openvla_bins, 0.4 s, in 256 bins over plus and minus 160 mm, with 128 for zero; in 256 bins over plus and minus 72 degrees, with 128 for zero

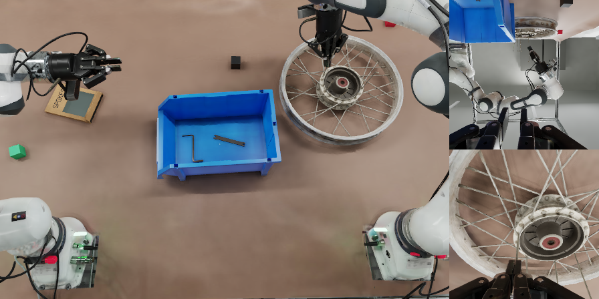R 335 -282 1041, 17 76 63, 94 -31 12, 2. L -305 -242 905, 100 -6 1, -6 -94 33, 16. Camera 1065, -1 -33 -94

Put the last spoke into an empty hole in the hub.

128 128 128 128 128 128 0 128 128 128 128 128 128 46
